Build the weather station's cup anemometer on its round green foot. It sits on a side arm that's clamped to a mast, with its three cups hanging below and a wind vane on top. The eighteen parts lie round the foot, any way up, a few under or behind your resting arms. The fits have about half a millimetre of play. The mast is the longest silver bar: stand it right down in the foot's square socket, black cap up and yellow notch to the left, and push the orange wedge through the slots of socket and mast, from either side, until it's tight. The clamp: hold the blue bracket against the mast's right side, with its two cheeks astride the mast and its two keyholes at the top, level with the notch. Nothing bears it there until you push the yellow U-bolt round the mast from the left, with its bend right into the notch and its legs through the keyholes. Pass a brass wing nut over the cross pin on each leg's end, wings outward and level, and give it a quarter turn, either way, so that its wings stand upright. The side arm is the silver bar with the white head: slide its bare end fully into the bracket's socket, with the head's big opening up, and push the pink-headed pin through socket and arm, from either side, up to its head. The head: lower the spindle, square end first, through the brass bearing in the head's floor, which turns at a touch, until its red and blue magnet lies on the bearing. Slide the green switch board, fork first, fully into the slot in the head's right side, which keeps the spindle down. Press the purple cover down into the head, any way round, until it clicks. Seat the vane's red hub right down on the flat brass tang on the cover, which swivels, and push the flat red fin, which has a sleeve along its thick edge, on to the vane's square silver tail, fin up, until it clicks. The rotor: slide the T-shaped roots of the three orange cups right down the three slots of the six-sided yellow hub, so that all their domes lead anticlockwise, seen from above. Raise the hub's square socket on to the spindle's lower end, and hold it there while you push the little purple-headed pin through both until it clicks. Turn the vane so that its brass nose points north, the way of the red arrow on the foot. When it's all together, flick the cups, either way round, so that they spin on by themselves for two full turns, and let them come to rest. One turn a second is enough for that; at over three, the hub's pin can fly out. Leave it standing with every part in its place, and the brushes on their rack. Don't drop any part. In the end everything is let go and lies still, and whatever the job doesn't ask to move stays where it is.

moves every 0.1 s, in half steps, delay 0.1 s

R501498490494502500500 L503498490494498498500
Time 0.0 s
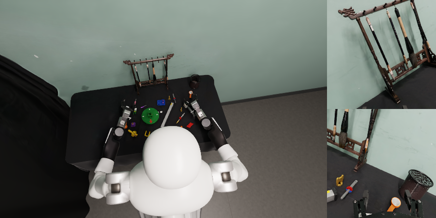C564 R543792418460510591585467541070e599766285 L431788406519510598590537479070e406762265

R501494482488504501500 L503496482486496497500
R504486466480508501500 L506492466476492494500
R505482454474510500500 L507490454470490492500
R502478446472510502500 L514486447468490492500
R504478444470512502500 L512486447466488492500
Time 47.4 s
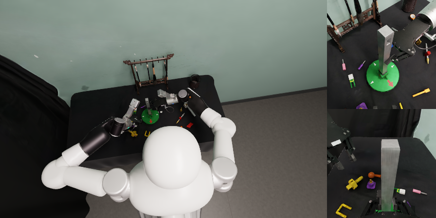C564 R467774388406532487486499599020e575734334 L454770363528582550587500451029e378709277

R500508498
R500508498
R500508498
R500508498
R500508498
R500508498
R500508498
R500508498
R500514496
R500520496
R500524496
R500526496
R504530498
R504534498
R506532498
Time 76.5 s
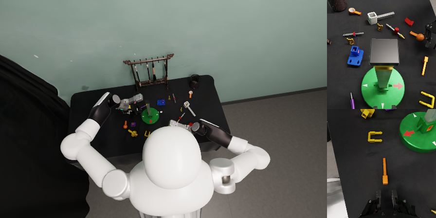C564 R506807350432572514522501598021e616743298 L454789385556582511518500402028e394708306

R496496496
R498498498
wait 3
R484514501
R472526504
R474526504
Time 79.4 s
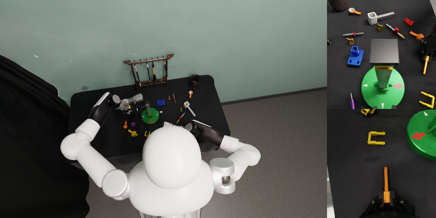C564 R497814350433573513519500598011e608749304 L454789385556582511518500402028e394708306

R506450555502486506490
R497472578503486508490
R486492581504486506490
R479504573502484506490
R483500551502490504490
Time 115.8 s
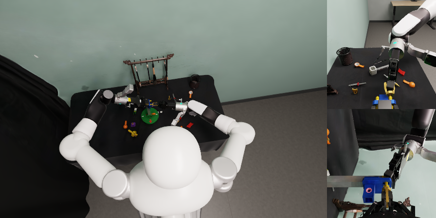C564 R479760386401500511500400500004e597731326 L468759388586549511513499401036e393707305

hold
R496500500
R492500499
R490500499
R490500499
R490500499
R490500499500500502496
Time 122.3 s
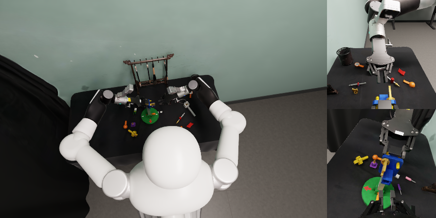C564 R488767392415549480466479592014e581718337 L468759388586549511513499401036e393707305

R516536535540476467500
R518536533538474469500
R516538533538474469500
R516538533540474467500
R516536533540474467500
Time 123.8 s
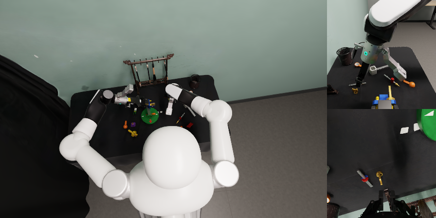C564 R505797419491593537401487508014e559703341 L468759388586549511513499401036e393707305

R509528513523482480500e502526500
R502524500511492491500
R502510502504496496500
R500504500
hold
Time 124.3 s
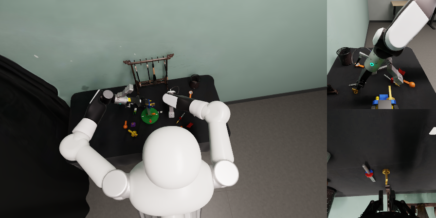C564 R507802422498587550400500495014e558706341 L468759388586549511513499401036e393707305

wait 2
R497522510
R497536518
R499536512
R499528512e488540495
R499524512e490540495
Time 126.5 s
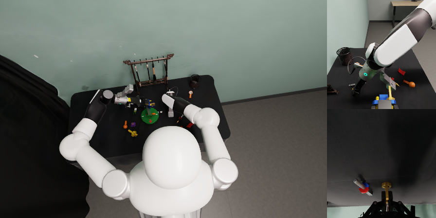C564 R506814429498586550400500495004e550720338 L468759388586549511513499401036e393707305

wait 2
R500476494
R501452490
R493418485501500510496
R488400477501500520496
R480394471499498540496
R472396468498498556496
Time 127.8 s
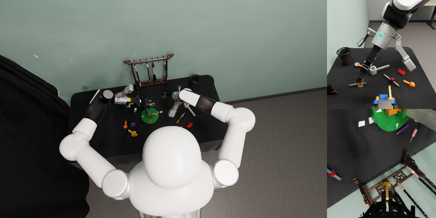C564 R495778413445570544420441494004e590708335 L468759388586549511513499401036e393707305

R475444462494500560496
R475454460494500558496
R475458460494498558496
R473468458492498558496
R473474460492498558496
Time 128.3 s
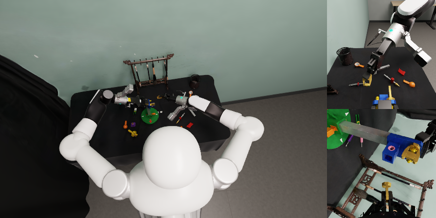C564 R487764403415533540463407496004e601717328 L468759388586549511513499401036e393707305

R475486462494498552496
R478494468495498544496
R475500478496500528496
R471502488497500514496e482532501
R480498497
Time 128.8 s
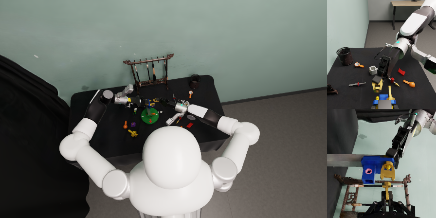C564 R481761395408501539499400500004e601728325 L468759388586549511513499401036e393707305

R492498499
hold
R498496502
R498496502
R498496502
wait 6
R496500500
R492498499
R494498500
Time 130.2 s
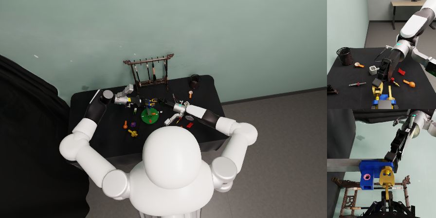C564 R479760395408500538500400500004e599730325 L468759388586549511513499401036e393707305

hold
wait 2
R498500500
R494500500500498502496
R492500497
R492502497
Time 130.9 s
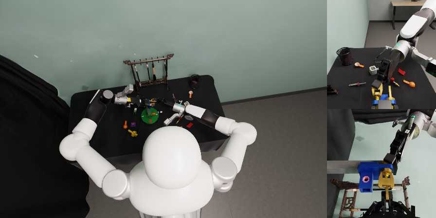C564 R478760395407499538501400500004e599730326 L468759388586549511513499401036e393707305

R490502497
R490502497
R494500498
hold
hold
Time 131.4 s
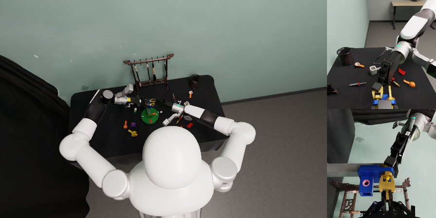C564 R476760395407499538501400500004e597730326 L468759388586549511513499401036e393707305

hold
R496500498
R494500500
R492500497
R492500499
R496500500
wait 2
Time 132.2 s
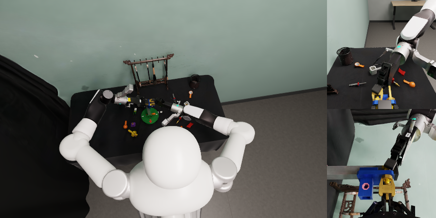C564 R475760394407499538501400500004e597731327 L468759388586549511513499401036e393707305

hold
R500502500494500500496
R500502500488500499496
R500500498478500497496
R500500498470498494496
R500500498466498494496
R500500498466500494496
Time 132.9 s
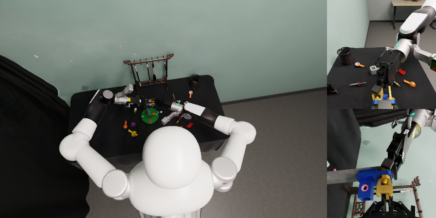C564 R475761395407508537499402519004e598729327 L468759388586549512513500401036e393707305

R500500498466500494496
R500500498464498496496
R500500498464498496496
R500500498466498494496
R500500500466500494496
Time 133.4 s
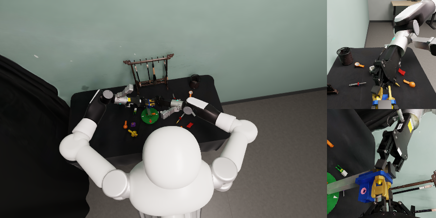C564 R475761394408524531494414550004e598725328 L468759388586549511513499401036e393707305

R500500500464500494496
R500500500464500494496
R500500500466498494496
R500500500466498496496e483500509
R500500500464500496496e481502509
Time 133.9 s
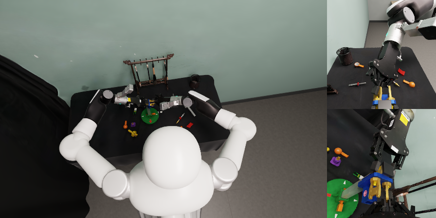C564 R475762393409538520490436576004e595722330 L468759388586549511513499401036e393707305

R498500500464500496496
R498500500464500494496
R498500500464500494496
R498500500466500494496
R498500500466498494496
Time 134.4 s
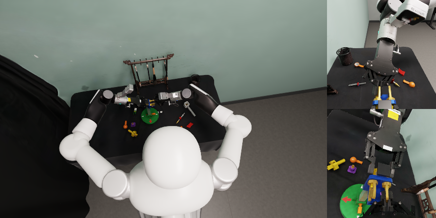C564 R475762393411546506488465593004e590722333 L468759388586549511513499401036e393707305

R498500500464498496496
R498500500466500496496
R498500500470500496496
R498500502478500497496
R498500502484500497496
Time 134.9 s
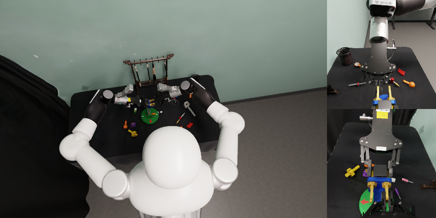C564 R475762393413549491486494599004e582720336 L468759388586549511513499401036e393707305

R500500500492500497496
hold
hold
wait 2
R500500500500500500514 L500498500500500500514
R500500500500500500510 L500498500500500500510
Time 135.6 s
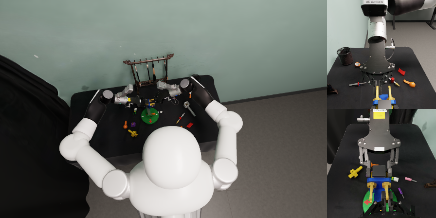C564 R475762393414550488486500599005e579720337 L468759388586549511513500401036e393707305

R500500500500500500507 L500500500500500500508
hold
hold
hold
R514494501 L486492499
R528486504 L472484496
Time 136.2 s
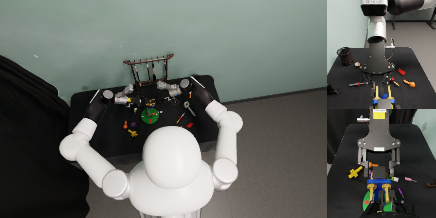C564 R475762393414550488486500599013e580720337 L468759388586549511513499401045e393707305

R550482495504496498531 L449472486
R563480484506490498531 L438466476
R567506458517474493521 L437464450
R564532436527462488505 L443464424
R562542436531456486500 L453470431
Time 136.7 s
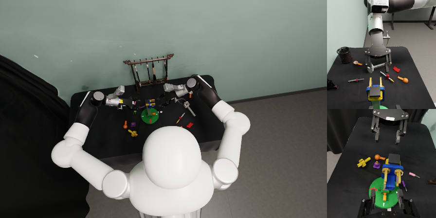C564 R488761386418554481472492596044e588717335 L456752379586549511513499401045e387704297

R564542448531456486500 L463478447
R563542462531456484500 L484490473
R562542468531456484500e510470499 L493498491e497486492
R560540478531456486500e504466502 Le500486502
R561542488531456484500
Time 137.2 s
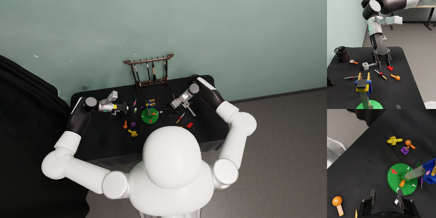C564 R504772374437571468434473570044e593713333 L450748370586549511513499401045e381702286

R558542498531456484500
R554540504531454486500
R553540514529454486500e483470509
R553542522529456484500e481466511
R556540536533456482500
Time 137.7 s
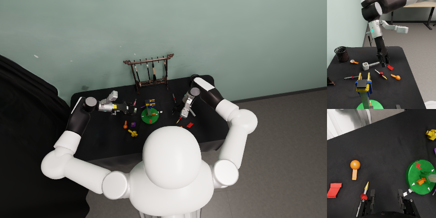C564 R518783375461587470409469528044e591708334 L451748371586549511513499401045e381701286

R549538541531456484500
R547540549529456486500
R544542555529456488500e481512507
R544542565529456488500e480520507
R547542571529456484500 Le502488502
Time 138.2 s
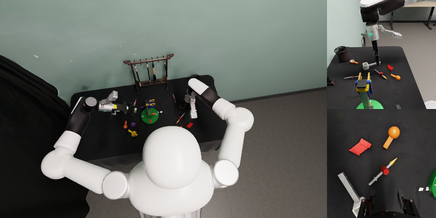C564 R532794388484598486404482480044e586708336 L451748371586549511513499401045e381701286

R541540579527458486500 Le502486502
R548536595529456484500
R540528587525462486500e449496513
R531526572519470489500e445498512
R521514542509484491500
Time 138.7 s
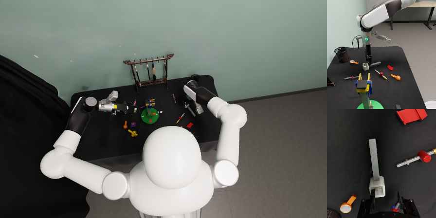C564 R540802406495600504414498449044e578707339 L451748371586549511513500401045e381699286

R509502515
hold
hold
hold
R500522500
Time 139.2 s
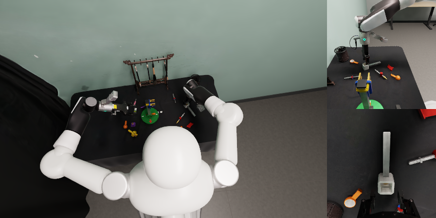C564 R542803410497600507416502446044e573707340 L451748371586549511513499401045e381699286

R500540502
R498538500
R498532500500500502500
R498528502
R500526500e482512501
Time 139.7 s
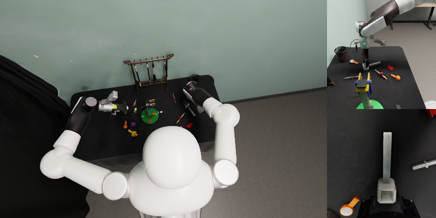C564 R542810410497600507416501446044e571711340 L451748371586549511513499401045e381699286

R498520500e482508501
R502514502
R500514502
R500516500
R498516500
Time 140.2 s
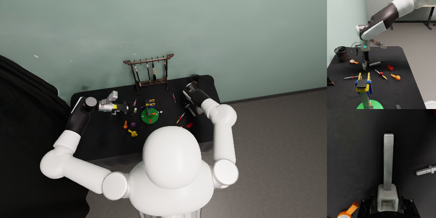C564 R542815410497600507416501446044e568713340 L451748371586549511513499401045e381699286

R498512500
R498506500500500500460
R500502502500500500460
R500500502500500500465
R500500500500500500465
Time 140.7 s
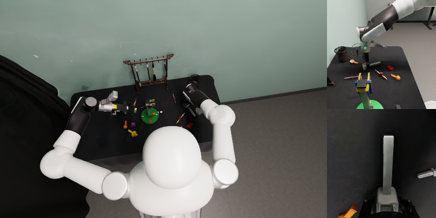C564 R541817410497600507416501446036e567714340 L451748371586549511513499401045e381699286

R500500500500500500465
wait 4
R500476500
R500452500
R494428502500510500490
R490422497500522500490
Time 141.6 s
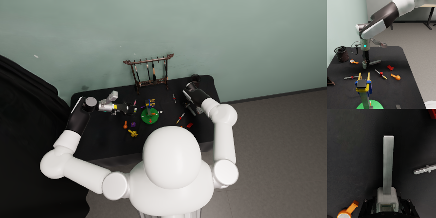C564 R542811410497600506415501447036e569711340 L451748371586549511513499401045e381699286

R476436492502538502490
R471452488500552504490
R465460482498560502490e498462500
R465456482498564500490e490456499
R469452480498568498490e492458499
